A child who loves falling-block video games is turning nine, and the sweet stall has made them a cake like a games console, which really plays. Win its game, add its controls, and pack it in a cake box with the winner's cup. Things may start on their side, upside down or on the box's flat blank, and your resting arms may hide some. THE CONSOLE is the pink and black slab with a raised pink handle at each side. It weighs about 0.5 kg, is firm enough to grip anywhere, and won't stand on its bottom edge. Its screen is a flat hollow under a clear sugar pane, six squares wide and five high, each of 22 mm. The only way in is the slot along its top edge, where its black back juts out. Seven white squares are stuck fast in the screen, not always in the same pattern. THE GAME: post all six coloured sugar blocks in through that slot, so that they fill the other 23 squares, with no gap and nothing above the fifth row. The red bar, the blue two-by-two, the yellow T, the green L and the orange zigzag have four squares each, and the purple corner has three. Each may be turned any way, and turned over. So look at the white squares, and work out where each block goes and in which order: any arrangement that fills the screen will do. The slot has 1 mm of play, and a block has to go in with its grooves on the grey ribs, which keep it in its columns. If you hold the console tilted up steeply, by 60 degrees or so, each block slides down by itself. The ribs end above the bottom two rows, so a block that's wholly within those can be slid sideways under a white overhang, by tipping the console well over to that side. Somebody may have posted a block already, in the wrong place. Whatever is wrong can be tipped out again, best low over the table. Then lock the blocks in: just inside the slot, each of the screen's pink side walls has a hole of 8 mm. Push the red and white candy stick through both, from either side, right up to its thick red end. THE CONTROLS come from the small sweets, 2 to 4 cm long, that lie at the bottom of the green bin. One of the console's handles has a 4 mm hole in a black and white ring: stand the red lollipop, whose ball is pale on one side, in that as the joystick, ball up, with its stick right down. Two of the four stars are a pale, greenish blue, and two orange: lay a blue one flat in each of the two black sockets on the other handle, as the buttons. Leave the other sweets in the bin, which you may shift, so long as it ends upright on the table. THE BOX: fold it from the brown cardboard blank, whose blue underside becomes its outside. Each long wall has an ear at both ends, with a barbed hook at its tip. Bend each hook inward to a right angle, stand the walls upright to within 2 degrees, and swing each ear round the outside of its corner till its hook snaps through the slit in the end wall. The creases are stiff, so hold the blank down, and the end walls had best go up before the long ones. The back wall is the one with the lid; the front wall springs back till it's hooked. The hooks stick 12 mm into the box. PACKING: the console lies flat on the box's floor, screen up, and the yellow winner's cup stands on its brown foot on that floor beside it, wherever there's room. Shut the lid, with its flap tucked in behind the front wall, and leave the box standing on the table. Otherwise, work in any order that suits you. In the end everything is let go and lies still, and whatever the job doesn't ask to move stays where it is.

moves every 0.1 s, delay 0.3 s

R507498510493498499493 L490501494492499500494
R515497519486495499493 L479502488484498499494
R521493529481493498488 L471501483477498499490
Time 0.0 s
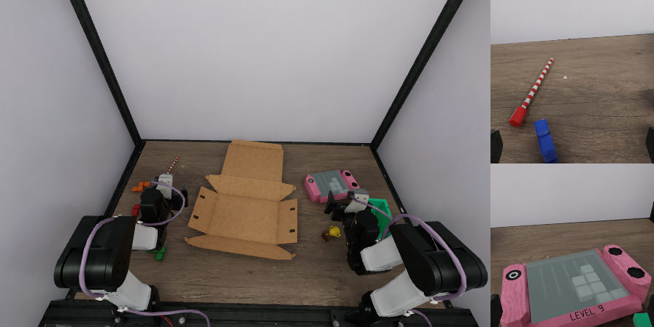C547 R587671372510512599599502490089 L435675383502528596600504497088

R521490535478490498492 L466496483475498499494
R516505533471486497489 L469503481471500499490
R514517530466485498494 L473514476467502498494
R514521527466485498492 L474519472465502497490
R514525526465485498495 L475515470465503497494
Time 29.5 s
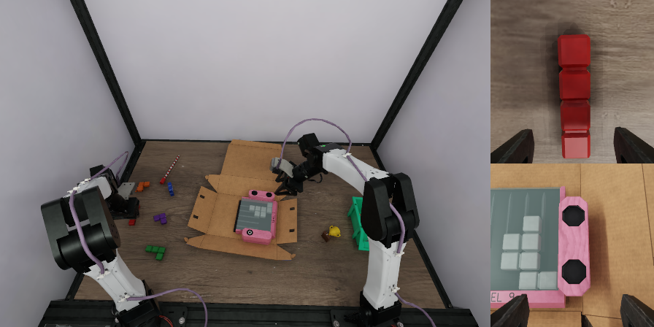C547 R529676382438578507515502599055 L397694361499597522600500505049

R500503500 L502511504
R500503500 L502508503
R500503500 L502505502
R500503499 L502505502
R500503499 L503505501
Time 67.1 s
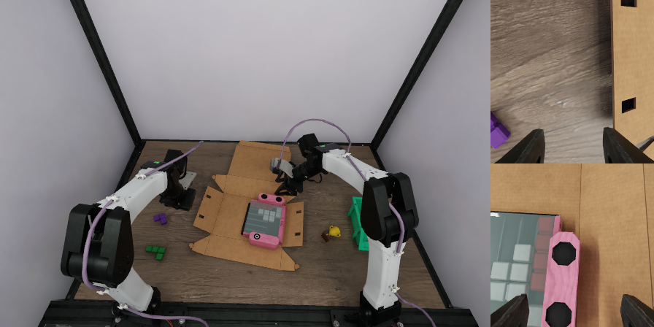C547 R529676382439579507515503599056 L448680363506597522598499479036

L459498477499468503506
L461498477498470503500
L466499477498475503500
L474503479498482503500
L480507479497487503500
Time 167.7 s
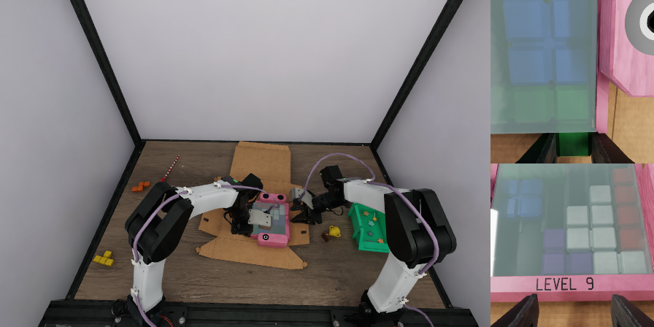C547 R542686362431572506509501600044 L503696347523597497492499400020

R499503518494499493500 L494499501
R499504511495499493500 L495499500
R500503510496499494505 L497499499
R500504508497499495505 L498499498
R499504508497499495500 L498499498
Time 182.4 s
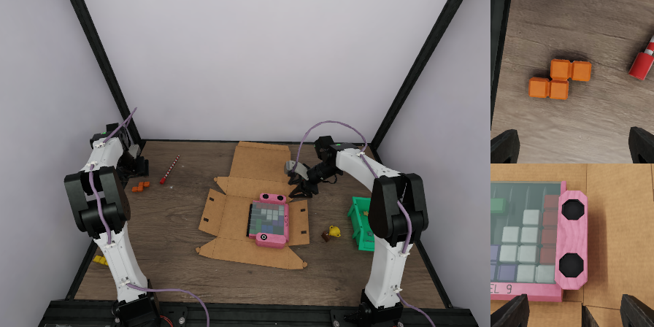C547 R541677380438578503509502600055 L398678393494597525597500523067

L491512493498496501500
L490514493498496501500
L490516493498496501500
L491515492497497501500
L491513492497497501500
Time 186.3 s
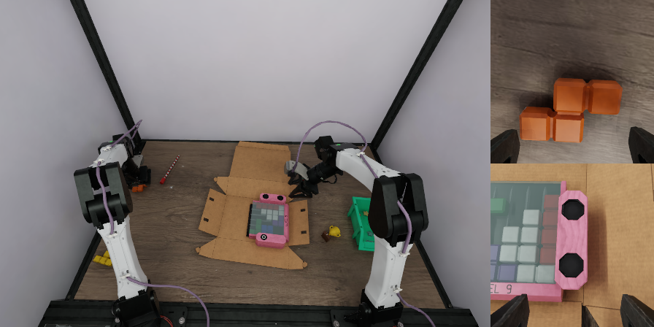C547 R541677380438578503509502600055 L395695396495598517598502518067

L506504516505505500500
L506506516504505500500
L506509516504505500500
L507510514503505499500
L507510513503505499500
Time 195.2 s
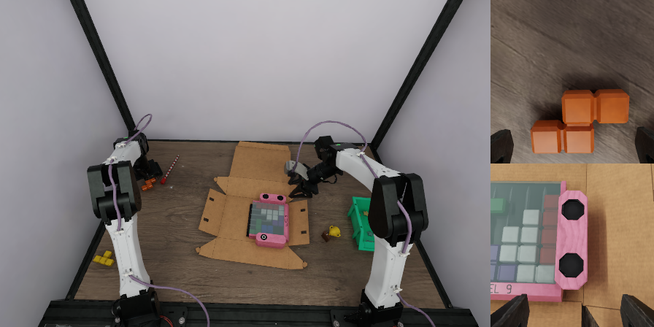C547 R541677380438578503509502600055 L401694400487598515585503553072

L503479492503502500500
L502479493503502501500
L502478493503502501500
L502477494504502501500
L502477494504502501500
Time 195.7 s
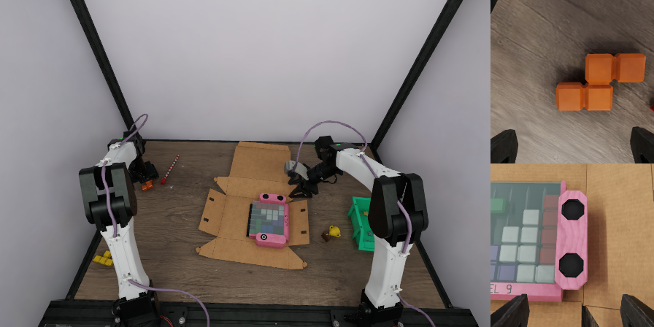C547 R541677380438578503509502600055 L401690394487598515584503554069

L502479495504502501500
L501481499504502501500
L501482502504503501500
L501483503504503501500
L501483503504503501500
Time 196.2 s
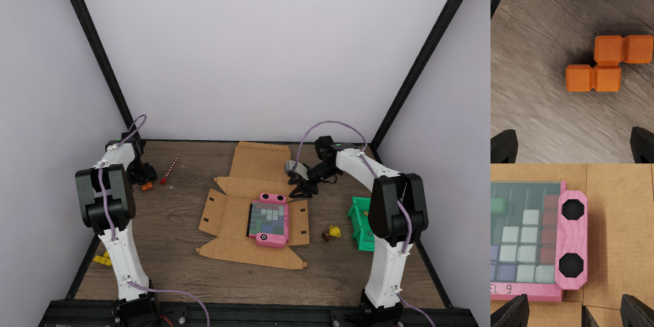C547 R541677380438578503509502600055 L401688390486598514584504555069

L501483503504503501500
L501483503504502501500
L501483503504502501500
L501485502503502500500
L501487502503502500500
L502489502502502500500
L502489502
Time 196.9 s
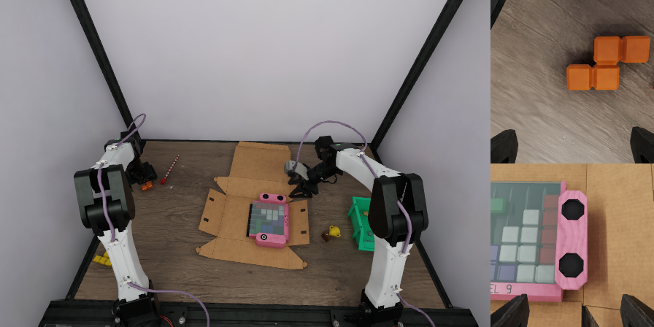C547 R541677380438578503509502600055 L401687390486598516584503554069

L502489502502502500500
L502489502502502500500
L502489502502502500500
L502489502502502500500
L502489502
L502490502
L502490502
L502493501
L502496501
L502497501
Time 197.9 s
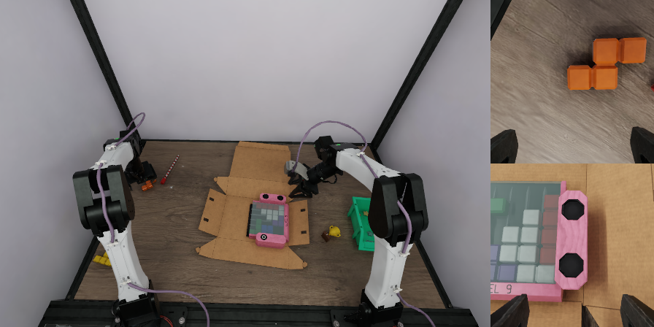C547 R541677380438578503509502600055 L401685391486598517585503553069

L502497501
L502497501
L502497501
L502497501
L503506508
L505515515
L505515514
L504524517500499499500
L504531516
L503533518
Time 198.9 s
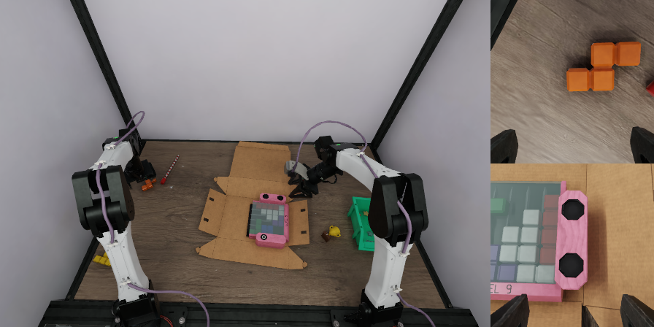C547 R541677380438578503509502600055 L400684392485597519585503553069

L503531518
L503525516
L502521515
L502520513
L502522512
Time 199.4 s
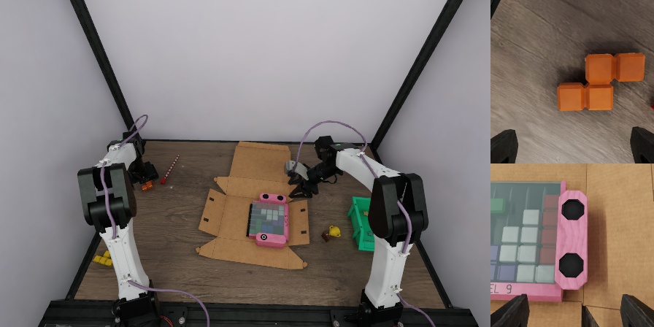C547 R541677380438578503509502600055 L401690394486597517585503553069

L502524511
L502524510
L503523509
L503520507
L503518506
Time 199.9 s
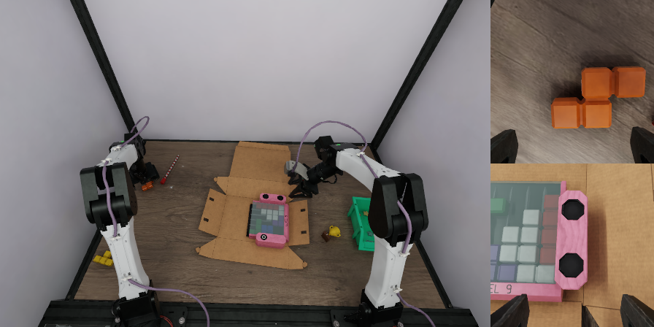C547 R541677380438578503509502600055 L400693396486597518585503553069

L504517505
L504517504
L504517504
L504517504
L504517504
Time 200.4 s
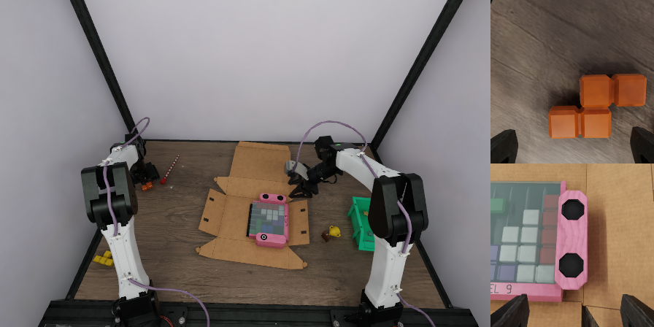C547 R541677380438578503509502600055 L400694397485597519585502553069

L504518504
L504517504
L504516503
L503511503
L503510503
L503510503
L503510503
L503510503
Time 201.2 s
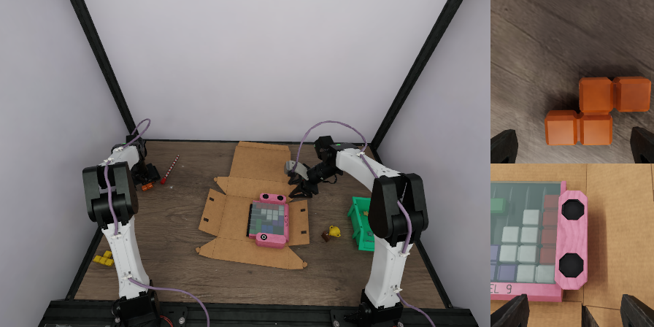C547 R541677380438578503509502600055 L400696398486597519585502553069

L503510503
L503510503
L503510503
L503510503
L503509502
L502505502
L501501502
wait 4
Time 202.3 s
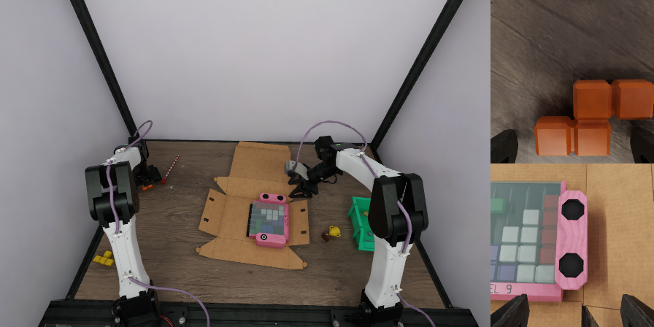C547 R541677380438578503509502600055 L401699398486597518584502554069

L500499501500499500495
L500499500500499500495
L500499500500499500490
L500499500500500500490
L500499500500500500490
L500499500500500500490
L500499500500500500490
L500499500500500500490
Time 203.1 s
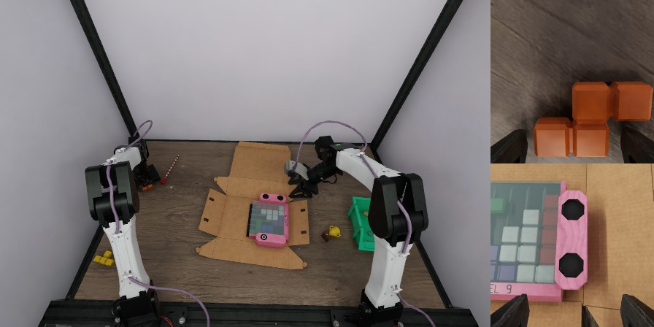C547 R541677380438578503509502600056 L401699398486597518584502555056

L500499500500500500490
L500499500500500500490
L500500500500500500490
L500500500500500500495
L500500500500500500495
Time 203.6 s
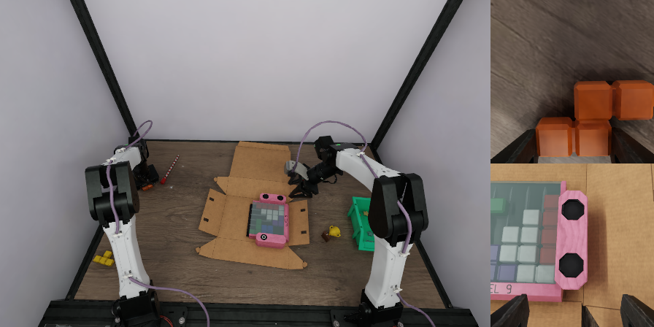C547 R541677380438578503509502600056 L401699398486597518584502555042

L500486499500501500495
L501471499500501500505
L513460494500508501500
L524453488500515501500
L537461479499523501500
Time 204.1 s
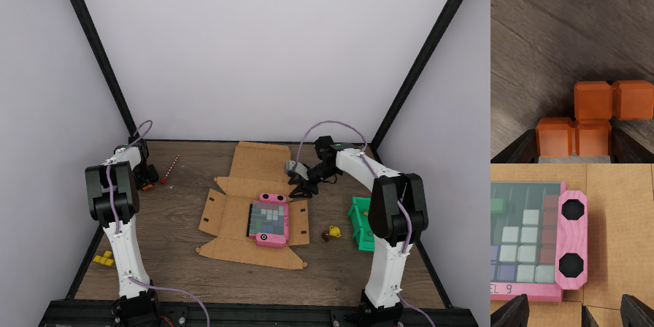C547 R541677380438578503509502600056 L401698399486597518584502555042

L544467475500528501500
L545479471499530501500
L544488472499530501500
L542491476500530501500
L542489479502531501500
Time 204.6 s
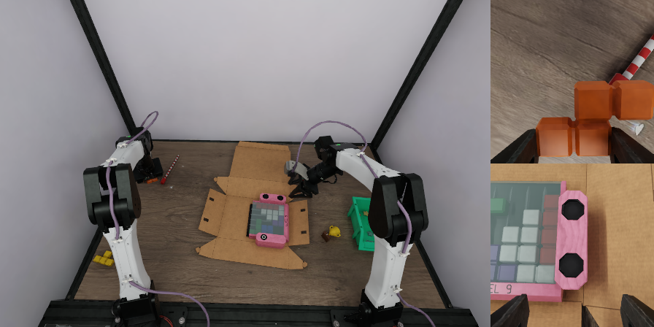C547 R541677380438578503509502600056 L411686397489597522592502539042

L542486481503531501500
L542485482504531501500
L542486482504531501500
L541488481503531500500
L540490481503531500500
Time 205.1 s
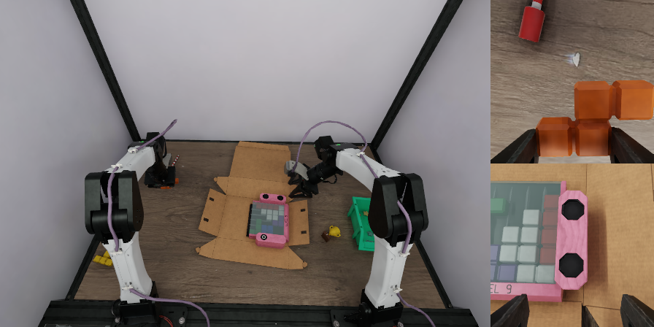C547 R541677380438578503509502600056 L427684388497597523600502505042

L540492481503531500500
L539494481502531501500
L538494482502532500500
L537495483503532500500
L535497482502531500500
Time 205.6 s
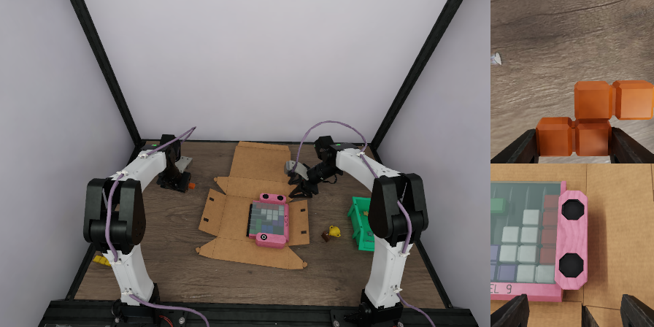C547 R541677380438578503509502600056 L442681382505597524596502471042

L534498481502531500500
L535498484502532500500
L534499484502532500500
L533500484502532500500
L532501484501531500500
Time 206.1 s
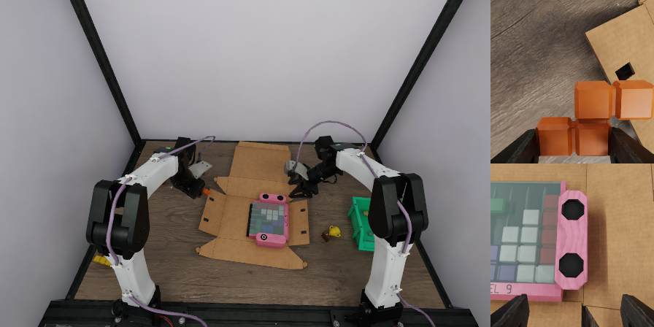C547 R541677380438578503509502600056 L456681378513597523580503440042

L531503485501531500500
L531504486500531500500
L531506487500532500500
L531507488499532500500
L531506488499532500500
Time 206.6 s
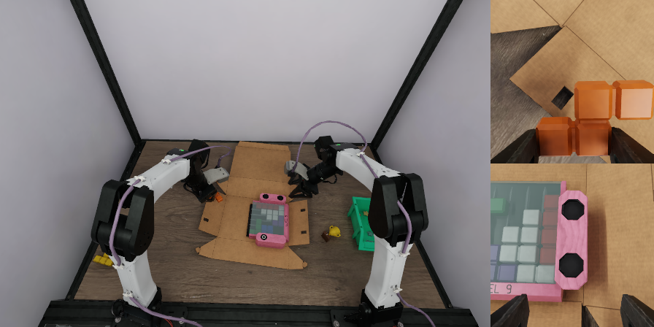C547 R541677380438578503509502600056 L469681374520596520554506416042

L531505488499532500500
L531505487499532500500
L530508486498532500500
L529510485498532500500
L522519486497525500500
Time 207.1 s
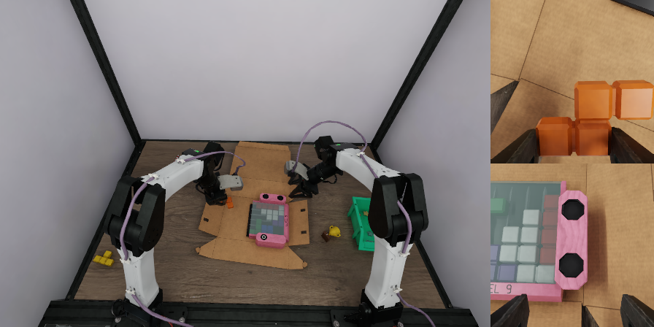C547 R541677380438578503509502600056 L481683373525596513522508403042

L515524487497517500500
L509526489496511500500
L505520492497507499500
L506518491496505500500
L508516490495504500500
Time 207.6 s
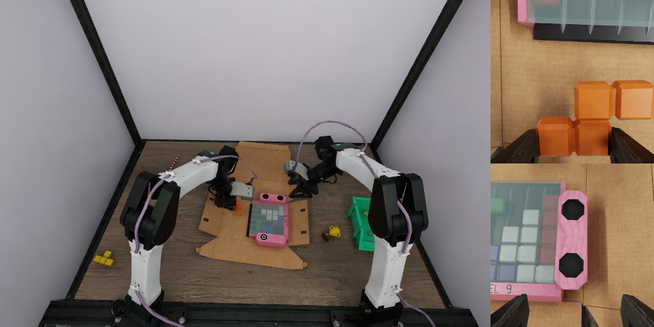C547 R541677380438578503509502600056 L490688370526596506494508400042

L510515489494504501500
L509512491495503500500
L508507494495502500500
L507503495496501500500
L508502495496500500500
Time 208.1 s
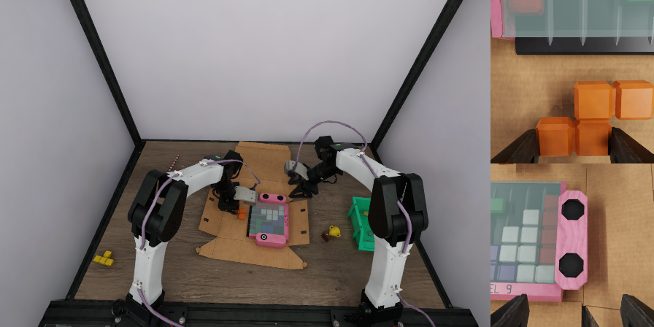C547 R541677380438578503509502600056 L493694369525597502490505401042

L508505491494500501500
L506506490494500501500
L502504491494500501500
L499503491495500501500
L498501492495500501500
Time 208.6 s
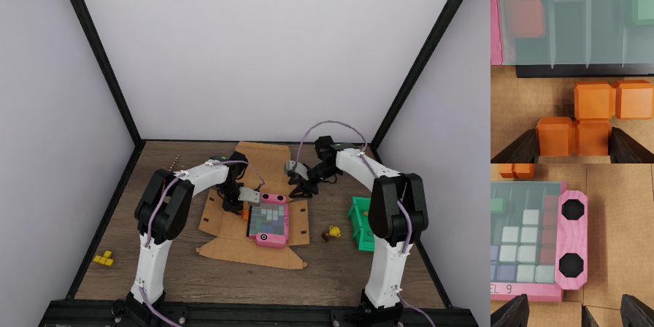C547 R541677380438578503509502600056 L496695370525597501488504401042

L498501492496500500500
L498501492496500500500
L497501492496500500500
L497502491495500501500
L497502491495500501500
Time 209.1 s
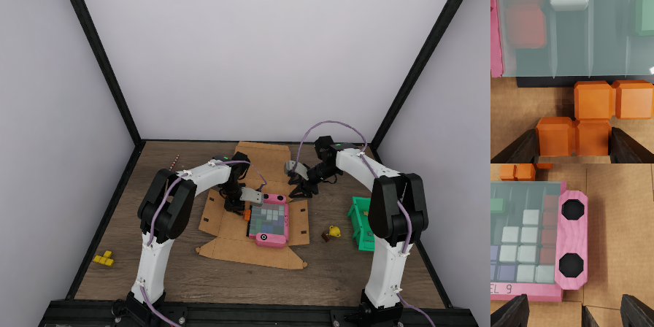C547 R541677380438578503509502600056 L497696370525597501488504401042

L497501491495500501500
L497501491496500500500
L497501491496500500500
L497501492496500500500
L497502491495500501500
L497502490495500501500
L497502490495500501500
L497501491496500500500
L497501491496500500500
L497501491496500500500
L497502491496500501500
L497502491495500501500
L497502491496500501500
L497501492496500500500
L498501493497500500500
L498501493497500500500
L498501493497500500500
L498501493496500500500
L498501493496500500500
L498501493497500500500
L500501494
L500501495
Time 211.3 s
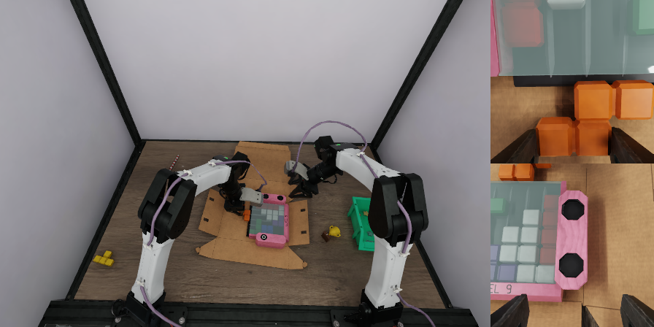C547 R541677380438578503509502600056 L497696369524597500488503401042

L499501495
L490497495
L483493496499500499500
L484492495
L482493495501501498500
L484491496503502496500
L494492495503503497500
L502493497502503497500
L508495500502503498500
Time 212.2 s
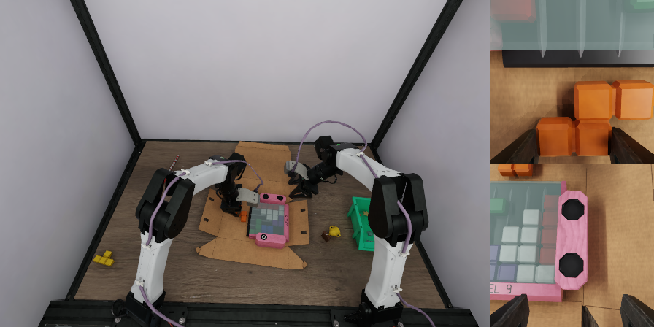C547 R541677380438578503509502600056 L493696368523597498490500401042

L509496500501503498500
L510497500
L511498501500502499500
L512500501499502499500
L511502500498501500500
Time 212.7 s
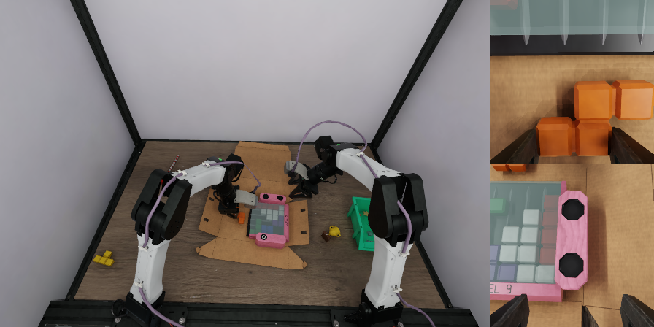C547 R541677380438578503509502600056 L492696367523597497489500401042

L507503498
L503502497
L501500498
hold
hold
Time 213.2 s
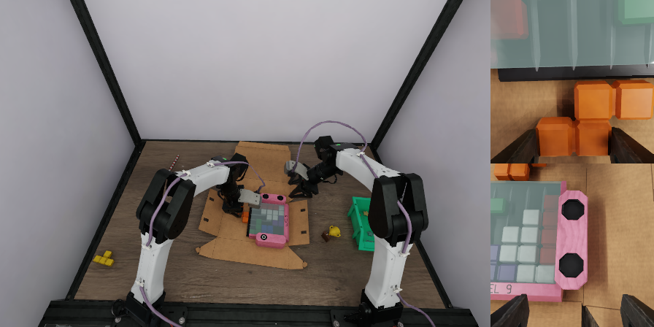C547 R541677380438578503509502600056 L496696368524597498487501401042

L500500498
L500501498
L500501498
L500501498
L500501498
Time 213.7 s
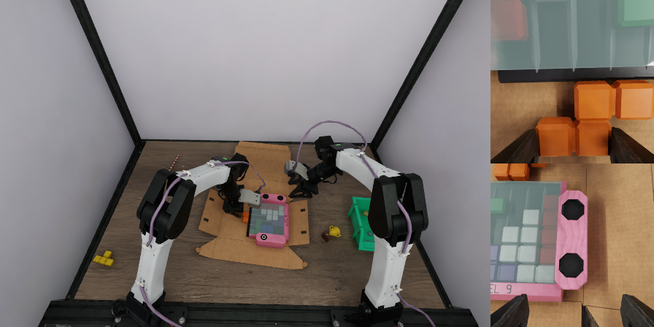C547 R541677380438578503509502600056 L496696368524597498487501401042

hold
hold
hold
hold
hold
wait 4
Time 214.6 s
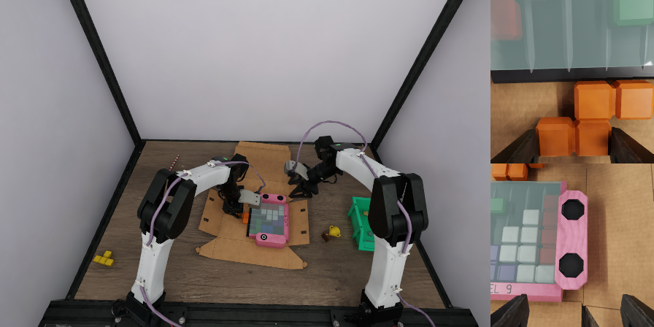C547 R541677380438578503509502600056 L496697367524597496487499401042

L505500500
L510501501
L511501501
L511501499
L509501498
L508500498
L509501498
L510501498
L510501498
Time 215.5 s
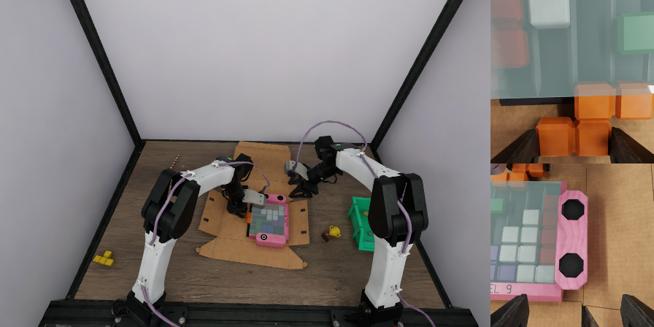C547 R541677380438578503509502600056 L500697367524597496487499401042

L509501497
L508501498
L507501498
L507501498
L507501498
